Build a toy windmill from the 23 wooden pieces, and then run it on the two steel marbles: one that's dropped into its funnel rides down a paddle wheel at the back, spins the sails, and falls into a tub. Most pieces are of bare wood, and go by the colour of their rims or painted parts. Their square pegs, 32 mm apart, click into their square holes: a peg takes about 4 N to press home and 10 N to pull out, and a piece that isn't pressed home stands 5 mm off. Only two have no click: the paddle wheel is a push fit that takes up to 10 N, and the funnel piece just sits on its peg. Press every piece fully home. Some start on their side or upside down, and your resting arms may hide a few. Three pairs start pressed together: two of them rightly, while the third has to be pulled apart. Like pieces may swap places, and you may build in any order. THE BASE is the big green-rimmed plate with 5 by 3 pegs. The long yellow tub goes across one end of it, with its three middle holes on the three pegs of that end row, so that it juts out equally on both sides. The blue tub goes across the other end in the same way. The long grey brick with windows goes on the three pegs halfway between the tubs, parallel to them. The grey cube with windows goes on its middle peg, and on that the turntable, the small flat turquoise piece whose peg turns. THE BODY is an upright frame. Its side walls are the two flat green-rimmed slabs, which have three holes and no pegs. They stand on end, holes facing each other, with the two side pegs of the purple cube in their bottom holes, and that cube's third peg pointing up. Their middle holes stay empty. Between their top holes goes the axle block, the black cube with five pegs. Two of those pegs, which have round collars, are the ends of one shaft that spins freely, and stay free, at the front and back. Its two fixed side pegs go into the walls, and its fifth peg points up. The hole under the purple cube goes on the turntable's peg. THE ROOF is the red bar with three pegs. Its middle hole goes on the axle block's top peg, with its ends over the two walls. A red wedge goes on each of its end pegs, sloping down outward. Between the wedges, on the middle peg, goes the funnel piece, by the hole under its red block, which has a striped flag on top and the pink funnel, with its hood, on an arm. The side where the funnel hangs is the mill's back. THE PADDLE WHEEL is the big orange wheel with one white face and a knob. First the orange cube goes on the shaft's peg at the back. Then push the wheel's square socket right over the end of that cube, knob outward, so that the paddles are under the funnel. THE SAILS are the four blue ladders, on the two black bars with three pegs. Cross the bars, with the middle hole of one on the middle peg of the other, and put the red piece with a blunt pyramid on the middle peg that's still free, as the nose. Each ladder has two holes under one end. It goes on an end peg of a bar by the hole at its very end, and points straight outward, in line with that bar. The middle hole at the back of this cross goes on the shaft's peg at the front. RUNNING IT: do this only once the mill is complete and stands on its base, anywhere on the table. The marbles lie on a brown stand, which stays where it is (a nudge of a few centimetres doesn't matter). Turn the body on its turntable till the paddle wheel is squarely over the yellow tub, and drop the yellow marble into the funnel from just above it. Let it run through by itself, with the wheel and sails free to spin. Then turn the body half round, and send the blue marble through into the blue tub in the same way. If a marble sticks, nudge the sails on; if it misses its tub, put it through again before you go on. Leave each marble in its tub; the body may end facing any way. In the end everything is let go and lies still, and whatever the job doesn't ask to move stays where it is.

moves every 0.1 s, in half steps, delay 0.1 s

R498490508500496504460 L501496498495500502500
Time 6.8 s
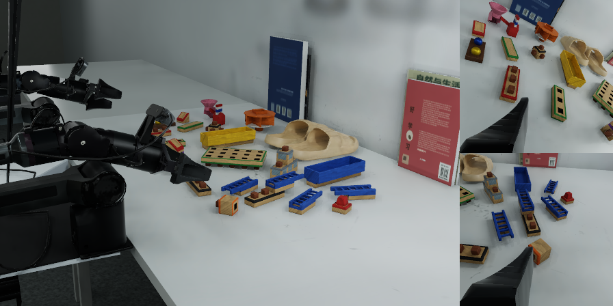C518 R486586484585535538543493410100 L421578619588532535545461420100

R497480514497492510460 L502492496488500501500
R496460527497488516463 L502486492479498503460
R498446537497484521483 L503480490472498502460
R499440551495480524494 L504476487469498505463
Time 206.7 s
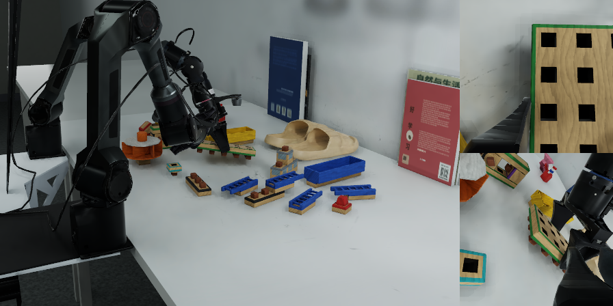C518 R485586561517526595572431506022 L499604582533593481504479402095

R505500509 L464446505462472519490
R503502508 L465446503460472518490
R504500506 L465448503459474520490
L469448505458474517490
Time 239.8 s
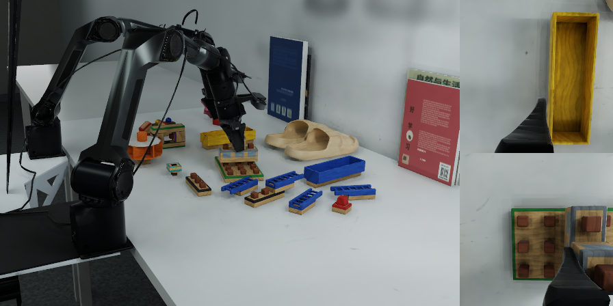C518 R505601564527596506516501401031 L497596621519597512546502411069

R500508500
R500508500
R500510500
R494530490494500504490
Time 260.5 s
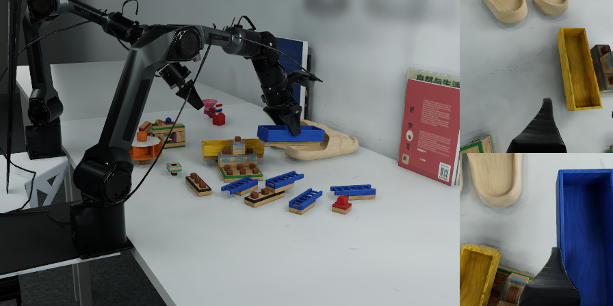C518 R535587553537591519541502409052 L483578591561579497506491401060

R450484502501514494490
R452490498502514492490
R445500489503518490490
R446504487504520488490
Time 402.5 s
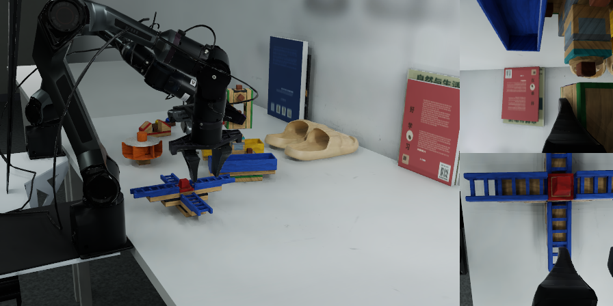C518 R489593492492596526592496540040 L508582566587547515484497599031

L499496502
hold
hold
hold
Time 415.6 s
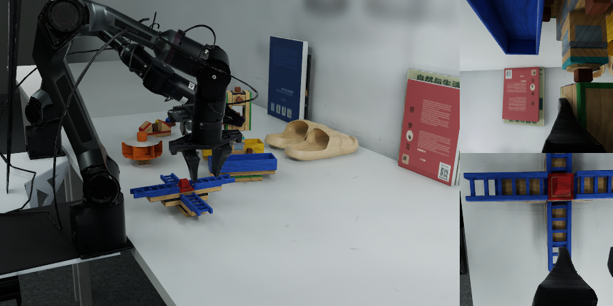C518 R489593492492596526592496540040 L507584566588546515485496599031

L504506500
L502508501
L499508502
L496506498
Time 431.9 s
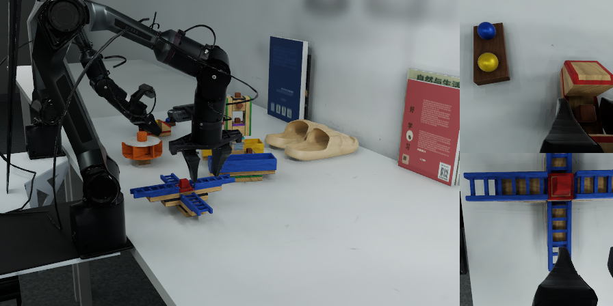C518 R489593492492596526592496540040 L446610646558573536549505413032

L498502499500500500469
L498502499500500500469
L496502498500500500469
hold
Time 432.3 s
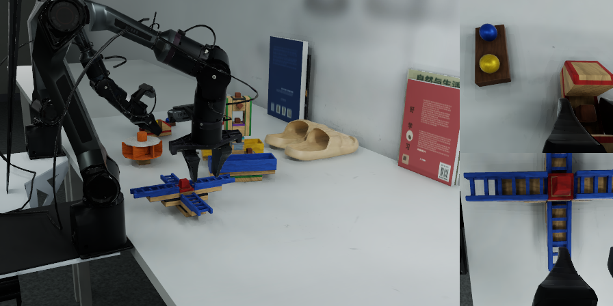C518 R489593492492596526592496540040 L447610647558572537550504413030

hold
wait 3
L504488497
L508474493500504500490
L526462475500510500490
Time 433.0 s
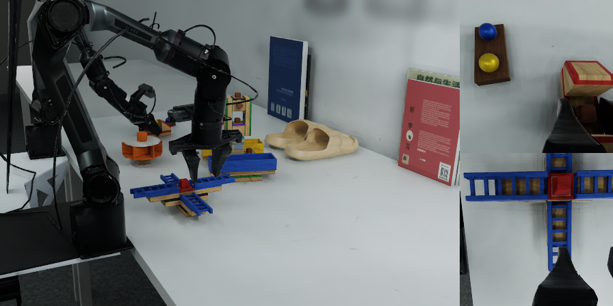C518 R489593492492596526592496540040 L446610646558573537549505413030

L548452461499518497490
L543462468499516497490
L543462463500516496490
L547458454502518496490
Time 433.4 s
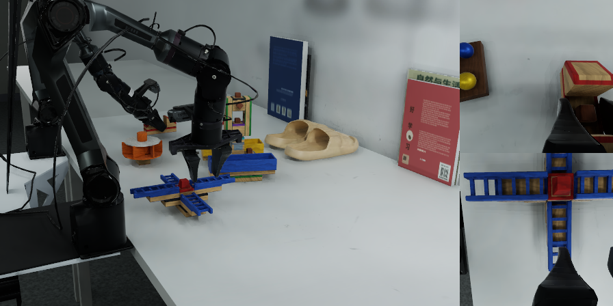C518 R489593492492596526592496540040 L452605640561573531541504409030

L556452445502522496490
L541460462502514496490
L538460459499514497490
L538456450501516498490
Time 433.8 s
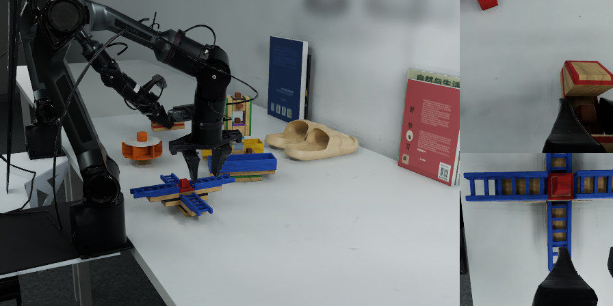C518 R489593492492596526592496540040 L459600632565572525532504405030

L546448438500518496490
L534458454502514496490
L532458453499512497490
L535456446498514499490
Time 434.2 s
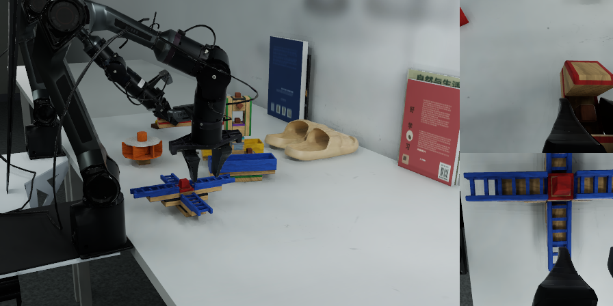C518 R489593492492596526592496540040 L465595623567572518522504403030

L541448435498516499490
L529458454499512497490
L529456454498508499490
L533452447497506501490
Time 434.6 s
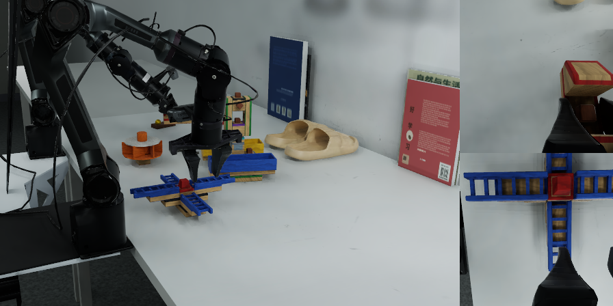C518 R489593492492596526592496540040 L470591614568573512514502401031

L540444437499508502490
L528458456
L538452450502500505490
L554444435501494507490
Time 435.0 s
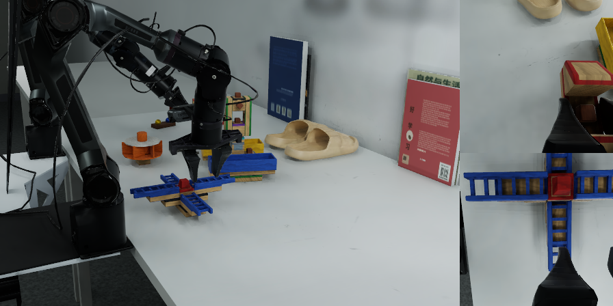C518 R489593492492596526592496540040 L476584604567573508510502401031

L571424428502486505490
L577416433504480502490
L577412440505478498490
L573410442504478496490
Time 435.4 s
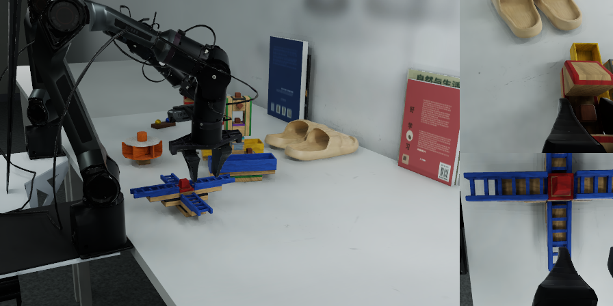C518 R489593492492596526592496540040 L489572591565575513516503401031

L570410439504484496490
L568412433504490496490
L557426434504498497490
L540444442502502501490
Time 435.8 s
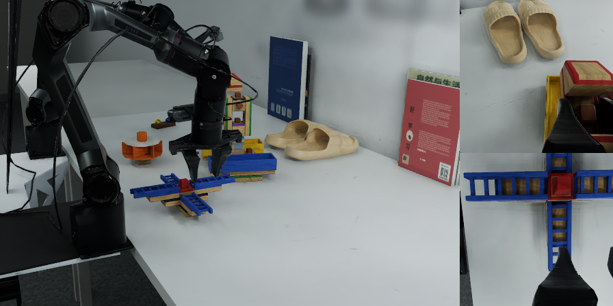C518 R489593492492596526592496540040 L502559579567572518521504402031

L528458452501504503490
L518470464
L513480469499504502490
L510488471
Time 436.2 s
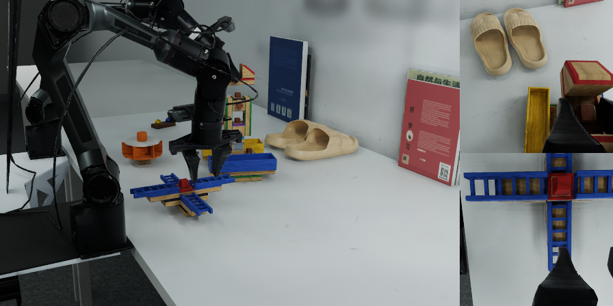C518 R489593492492596526592496540040 L507555571567573516518505402031

L509490473499504502490
L505490476
L503490481
L500494491500500500490
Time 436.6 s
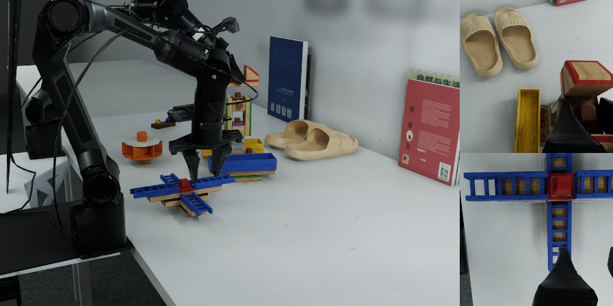C518 R489593492492596526592496540040 L509556566566574514516505401031

L497500496
L497504501
L498506499
hold
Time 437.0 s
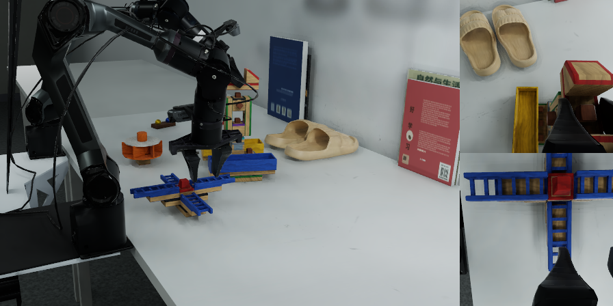C518 R489593492492596526592496540040 L509558566565574514515505401031

L500490500
L499488502
L499488502
L499488502
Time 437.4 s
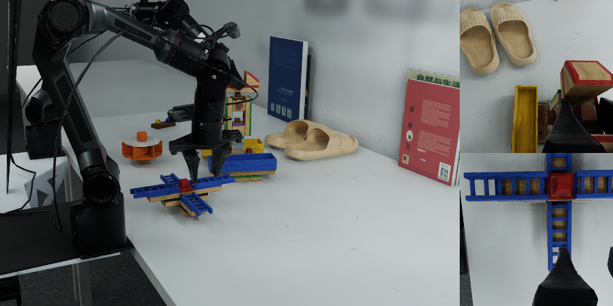C518 R489593492492596526592496540040 L509559566565575514515505401031

L499484502
L499486502
L501486503
L499488502
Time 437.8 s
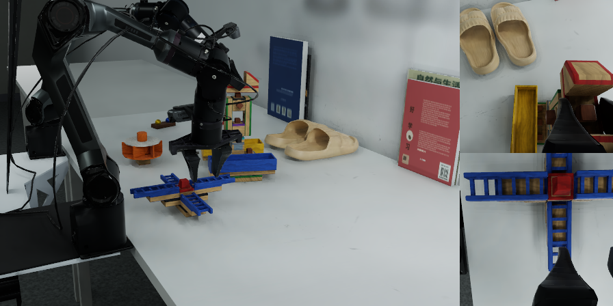C518 R489593492492596526592496540040 L509559565565574514515505401031

L499488502
L499490502
L499494502
L500496500
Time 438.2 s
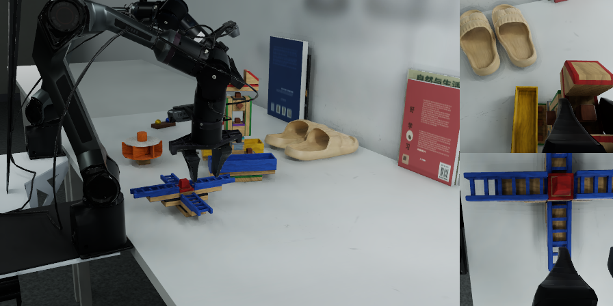C518 R489593492492596526592496540040 L509557566566574514515505401031

hold
hold
hold
hold
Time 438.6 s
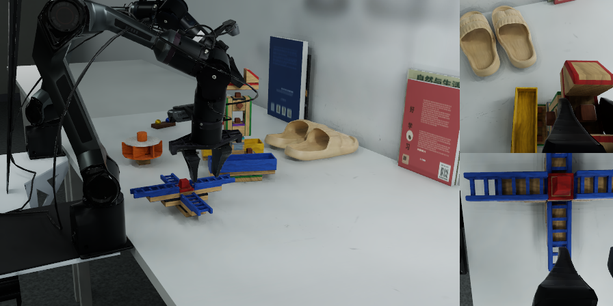C518 R489593492492596526592496540040 L509557566566574514515505401031

hold
L500504500501500498490
L502506501500498496490
L500510500
L501512498
L501510498
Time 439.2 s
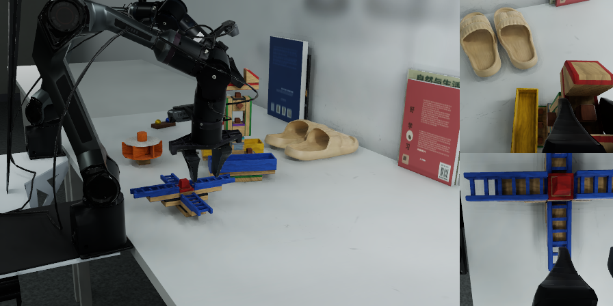C518 R489593492492596526592496540040 L509558566567572515517504402031

L501508498
L501506498
L499506497
L499506497
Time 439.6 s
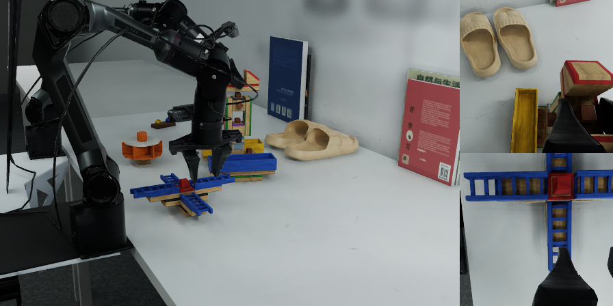C518 R489593492492596526592496540040 L509558566568572515517504402031

L499506497
L501504498
hold
hold
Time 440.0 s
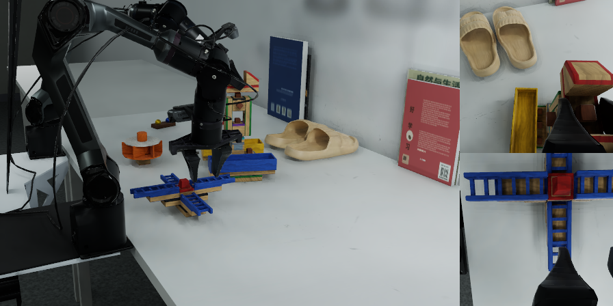C518 R489593492492596526592496540040 L509558566568572514517504401031

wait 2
L499504502
L497506501
L499506502
L500504500
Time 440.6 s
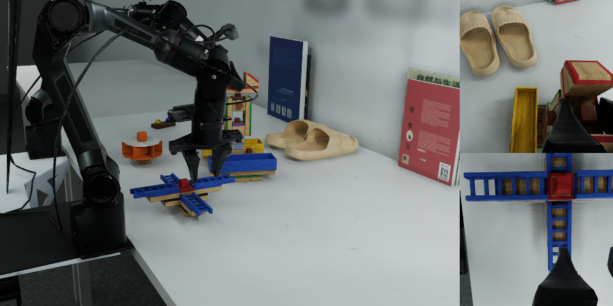C518 R489593492492596526592496540040 L509559566568572514516504401031

L500504500
L500504500
L500506500
L500506500
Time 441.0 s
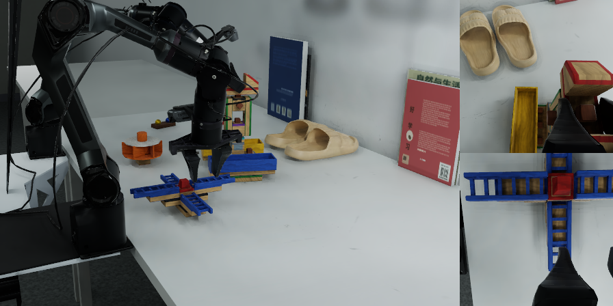C518 R489593492492596526592496540040 L509560566568572515516505401031

L497526501502498505490
L494544504504496511490
L486568506505494518490
L482590509506494525490
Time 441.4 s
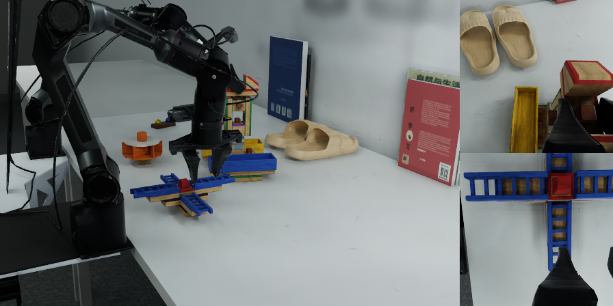C518 R489593492492596526592496540040 L509561566568572515517505402031

L479592510507494526490
L482582509506494523490
L484578510506494523490
L496534504502498510490
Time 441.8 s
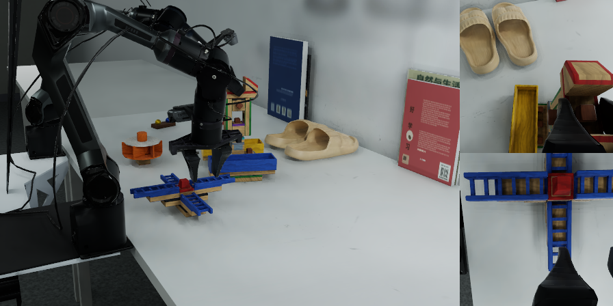C518 R489593492492596526592496540040 L508562566568572515517505402031

L505488498500502496490
L504494500
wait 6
L496522503501496507490
L491540505503492513490
L485568508505492521490
L478594514508490529490
L473606514509490531490
L476600513508490529490
L476598513508490529490
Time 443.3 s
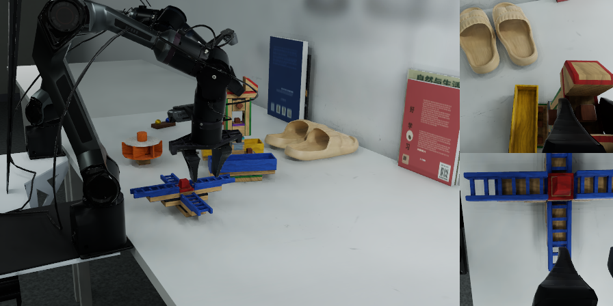C518 R489593492492596526592496540040 L508562566568572515517504402031

L476594513505492527490
L479590512499492524490
L479588512502492523490
L480586513505492518490
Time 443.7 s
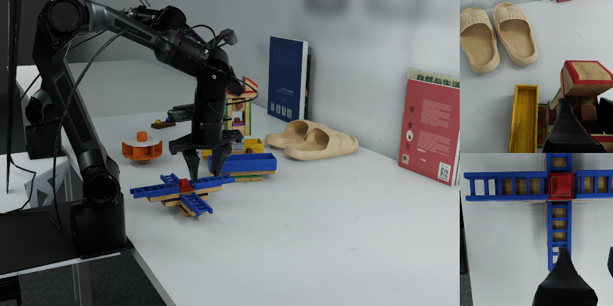C518 R489593492492596526592496540040 L508562566568572515518504402031

L481588511508492520490
L482586509511492519490
L482588509516492526490
L482590509518492531490
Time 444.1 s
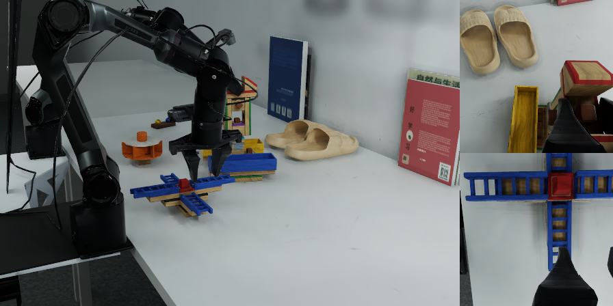C518 R489593492492596526592496540040 L508562566570570516518504402031

L482588509514494536490
L481588511507494539490
L479588512504494538490
L478590514498494535490
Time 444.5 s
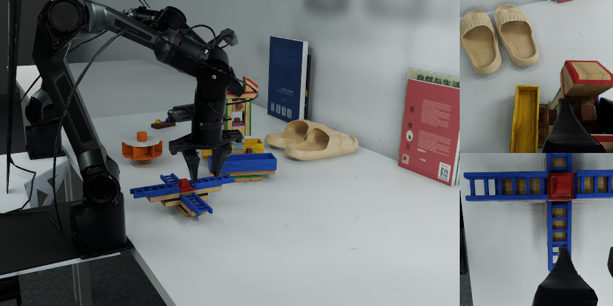C518 R489593492492596526592496540040 L509562565567572517518507402031

L476588513502494528490
L476588513505494522490
L481564506504494515490
L491534505501496507490
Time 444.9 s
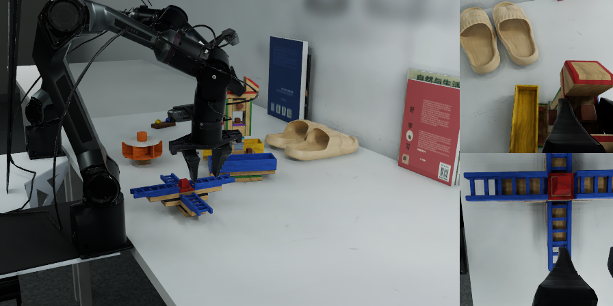C518 R489593492492596526592496540040 L509562566567573516517505402031

L497516501501498503490
L503494499499500497490
hold
hold
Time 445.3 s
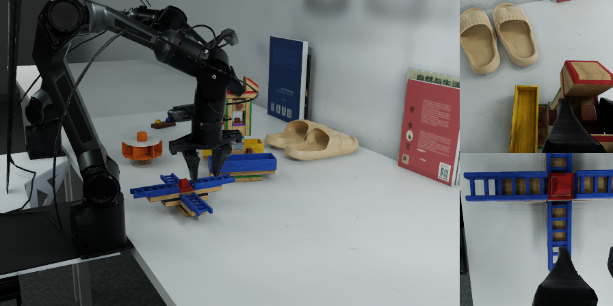C518 R489593492492596526592496540040 L509562566568572516517505402031

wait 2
L500502500498496499490
L500500500500492500490
L499500502500488500490
L499500502500484500490
L499500502499480502490
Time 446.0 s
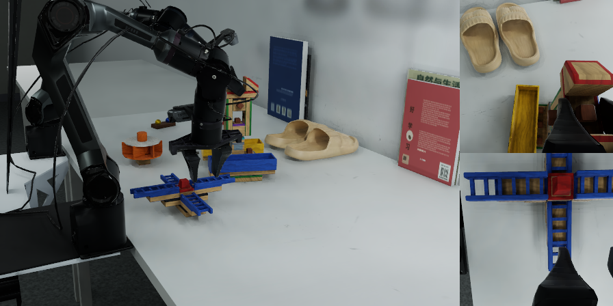C518 R489593492492596526592496540040 L509562566567572519522505403031

L498500504499480502490
L496500503500482500490
L497500501500484500490
L499500502502490501490
